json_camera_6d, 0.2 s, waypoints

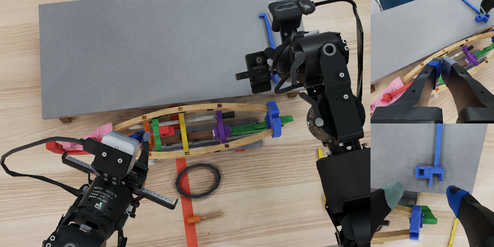R 156 -93 740, -5 -5 100, 98 -20 3, 55. L -60 18 630, 36 -69 63, 92 38 -11, 0. Camera 824, 0 -26 -97
{"right": {"position": [0.156, -0.093, 0.740], "rotation": [-0.202, -0.977, -0.062, 0.978, -0.204, 0.034], "gripper": 0.055}, "left": {"position": [-0.060, 0.018, 0.630], "rotation": [0.162, -0.615, -0.771, 0.921, 0.376, -0.106], "gripper": 0.000}}

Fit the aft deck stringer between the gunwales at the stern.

{"right": {"position": [0.161, -0.096, 0.751], "rotation": [-0.146, -0.989, -0.039, 0.988, -0.148, 0.048], "gripper": 0.055}, "left": {"position": [-0.060, 0.018, 0.630], "rotation": [0.159, -0.617, -0.770, 0.921, 0.373, -0.109], "gripper": 0.000}}
